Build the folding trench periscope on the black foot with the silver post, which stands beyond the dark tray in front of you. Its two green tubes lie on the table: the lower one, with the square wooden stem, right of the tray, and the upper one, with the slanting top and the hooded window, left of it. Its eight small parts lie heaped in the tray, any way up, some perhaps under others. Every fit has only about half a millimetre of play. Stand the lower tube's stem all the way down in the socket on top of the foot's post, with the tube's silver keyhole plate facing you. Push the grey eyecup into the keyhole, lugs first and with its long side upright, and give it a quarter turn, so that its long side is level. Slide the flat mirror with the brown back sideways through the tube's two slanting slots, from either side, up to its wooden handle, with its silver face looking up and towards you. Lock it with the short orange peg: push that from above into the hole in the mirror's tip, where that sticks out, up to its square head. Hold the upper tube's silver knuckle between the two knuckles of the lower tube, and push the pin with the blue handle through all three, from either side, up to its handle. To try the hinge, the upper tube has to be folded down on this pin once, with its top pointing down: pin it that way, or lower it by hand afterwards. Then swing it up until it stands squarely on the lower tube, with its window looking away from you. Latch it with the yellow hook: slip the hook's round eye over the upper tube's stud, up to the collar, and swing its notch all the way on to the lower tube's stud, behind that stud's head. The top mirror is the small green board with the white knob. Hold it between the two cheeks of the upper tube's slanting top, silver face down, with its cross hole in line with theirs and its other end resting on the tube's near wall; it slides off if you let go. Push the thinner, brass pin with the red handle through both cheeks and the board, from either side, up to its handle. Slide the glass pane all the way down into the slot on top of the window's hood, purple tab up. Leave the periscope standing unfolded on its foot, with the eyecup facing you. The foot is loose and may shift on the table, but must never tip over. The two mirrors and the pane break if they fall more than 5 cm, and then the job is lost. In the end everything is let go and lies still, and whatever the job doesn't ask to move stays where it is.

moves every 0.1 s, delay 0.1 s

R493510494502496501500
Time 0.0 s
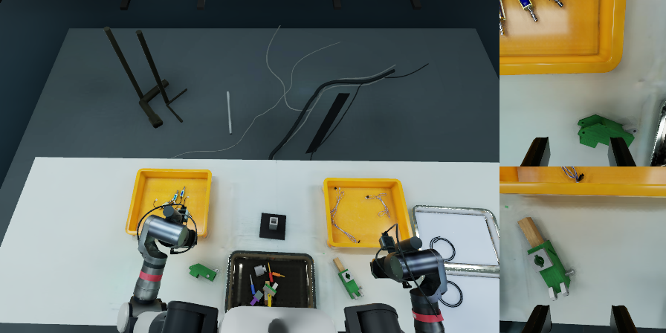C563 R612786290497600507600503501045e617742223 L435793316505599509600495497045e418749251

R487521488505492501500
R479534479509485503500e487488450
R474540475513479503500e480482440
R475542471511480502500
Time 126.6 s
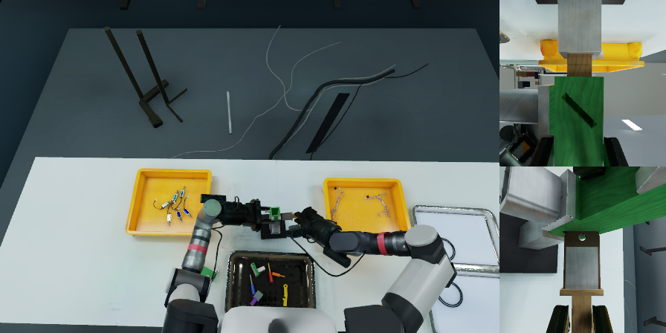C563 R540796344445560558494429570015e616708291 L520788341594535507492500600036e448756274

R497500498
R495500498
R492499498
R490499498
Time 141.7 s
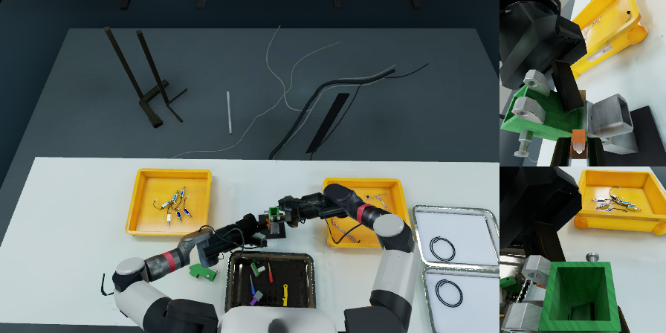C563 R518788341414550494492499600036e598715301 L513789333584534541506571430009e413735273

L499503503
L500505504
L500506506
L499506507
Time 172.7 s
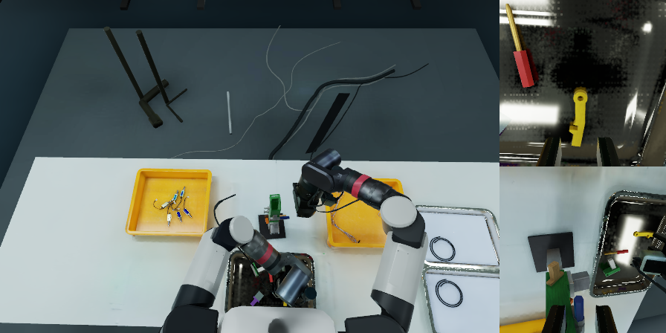C563 R540768337484595475507476403021e591687307 L531815275500600501600500501026e483718303

L500519499e489527492
L500522497e486534489
L499521496
L499518498499500499500
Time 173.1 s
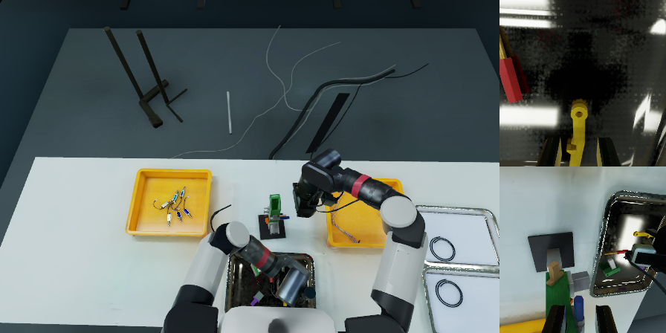C563 R540768337484595475507476403021e591687307 L531823276500600501600500501026e480727301

L501512498e491519491
L500508498e489521490
L500504497499499500474
L500502499499499500474
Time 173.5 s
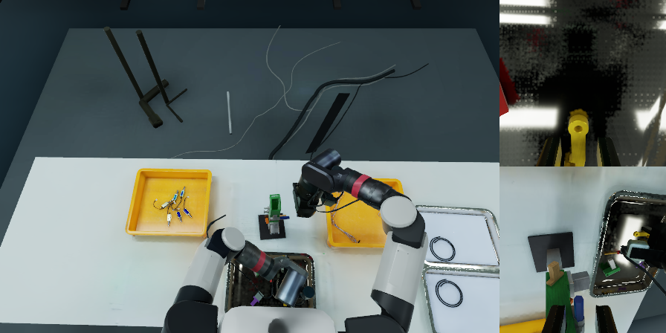C563 R540768337484595475507476403021e591687307 L531827275501600500600499500020e478733298

L500500501500500500487
L500500501500500500490
L499500500500500500490
L499500500500500500490
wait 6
R494494499502510497500 L500484501500501499490
R488487499505520494500 L499467503500501498490
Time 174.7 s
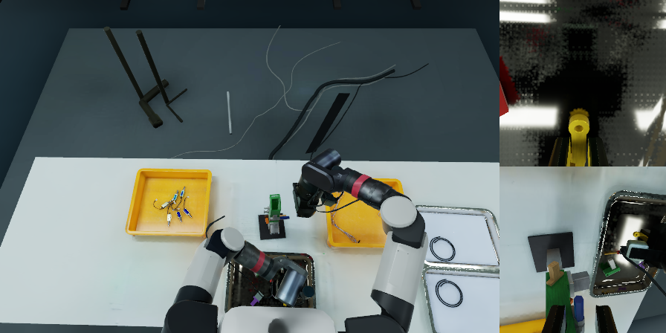C563 R540768337484596476503476403021e591686307 L531826275501600500600499501011e475733298

R482481499509530493500 L493454520503507486490e452481520
R481480499511538492500 L486449534505512475490e419475520
R482480498512542493525 L478453542508514469490
R482480498514544495525 L479456542511516465490
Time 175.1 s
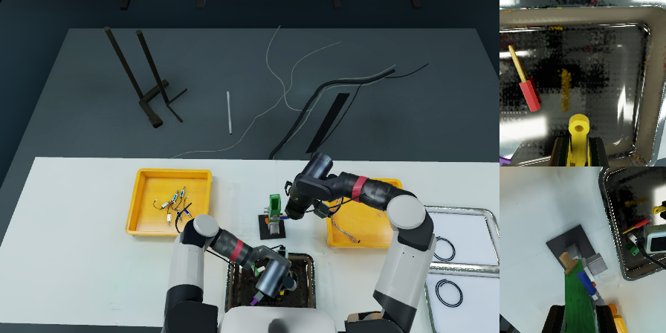C563 R533761337487599494456489411026e591677305 L528808284527596503596474487011e454724304

R482480498515546498515e497484496 L475461542515515465490
R480478498517549501500e494490498 L475466541516513466490
R484484498512533502500 L481482524509507480490
R482483498513533504500 L481485529512506480490
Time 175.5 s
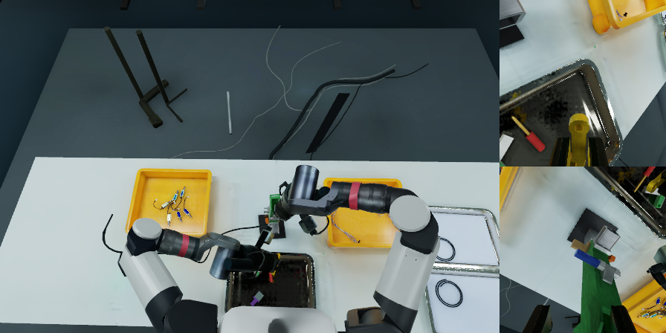C563 R529755336494599515416503447044e589671304 L520793300570571509568438460011e420714296

R488489498508517503500e497506503 L491486520510506484490
R488490498507517503500e497513506 L480489530512504482490
R492495499504515503500 L491486520510505483490
R486496498505510503500 L477490534514501481490
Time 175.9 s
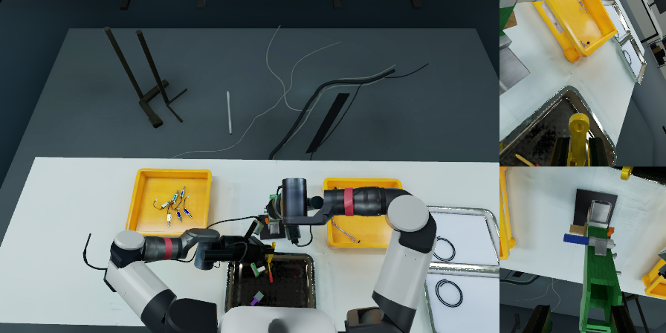C563 R524751336497596529402503478044e587671305 L516785309588547510544430444011e411716287

R486497502506515504500 L480480540519505472490
R489498500504508502500e493514506 L480492533512501481490e506521494
R496504502e500521506 L482492534511500482490e516522503
R498511503 L479485544516501476490
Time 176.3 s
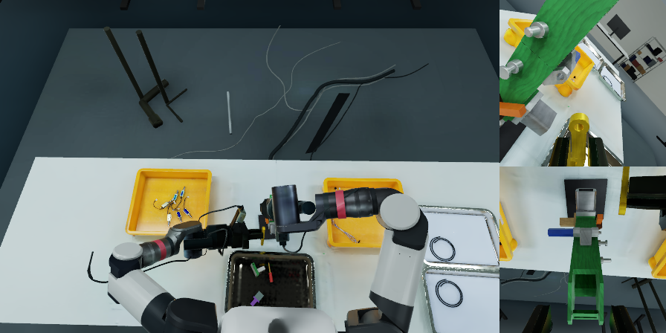C563 R520750337498593536400501492044e583672306 L508779323598515512520433428011e412725282

R498508502 L484488548515498481490
R498502500 L497491538510498487490
L509493522505499493490
L515498510
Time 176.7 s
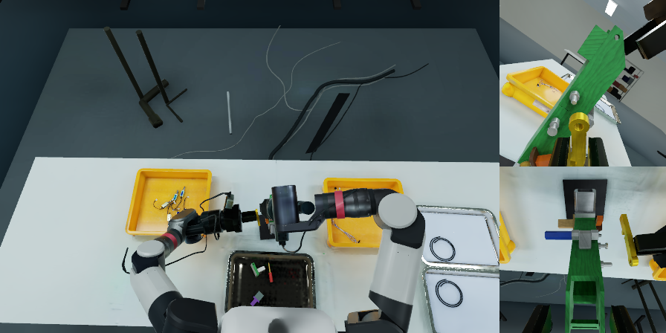C563 R520752337498594535400501492044e583676307 L504775338599489513505443418011e424735286

Re501506501 L510499502
Re501506501 L505498501
hold
hold
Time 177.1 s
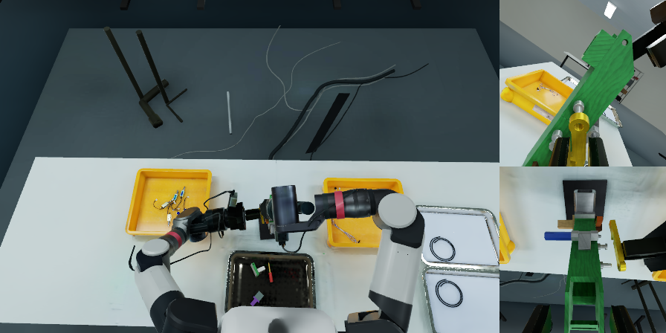C563 R520752337498594535400501492044e584677307 L507774339598489513504444417011e427736287

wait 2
R499502501
R499503501
R499511503
R499518506
